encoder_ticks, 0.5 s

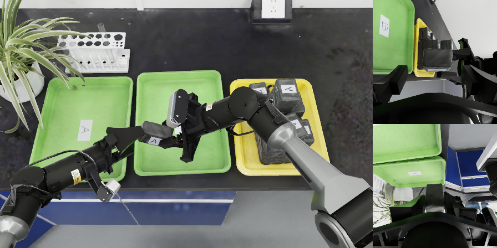R joints 33 105 -89 49 58 -71, 302 61 242, 2 76 -65, -100 7 4, 34. L joints 1 65 -33 92 -49 31, 275 137 253, 59 -75 -31, 3 -37 93, 86. Camera -25 6 896, 48 1 -88, 2 -100 -1
2424,3237,1041,2601,2708,1241,34,2059,2789,1674,3093,1487,2404,86

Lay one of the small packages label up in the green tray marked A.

2424,3237,1043,2601,2708,1241,0,1993,2843,1664,3014,1544,2474,86
